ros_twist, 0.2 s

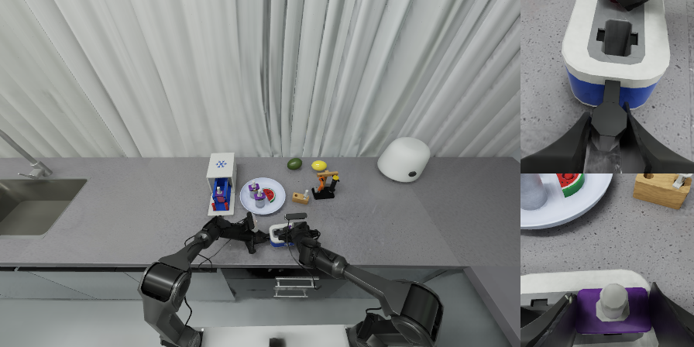R 326 -91 84, 71 5 -70, 8 -100 0, 49. L 315 32 35, 14 -75 -65, -98 -18 0, 20. Camera -64 31 822, 69 0 -73, -2 -100 -2

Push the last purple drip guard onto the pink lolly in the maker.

right_twist: {linear: {x: 0.005, y: 0.000, z: 0.000}, angular: {x: 0.00, y: 0.00, z: 0.00}}
right_gripper: {position: 0.007}
left_twist: {linear: {x: 0.000, y: 0.000, z: 0.000}, angular: {x: 0.00, y: 0.00, z: 0.00}}
left_gripper: {position: 0.000}
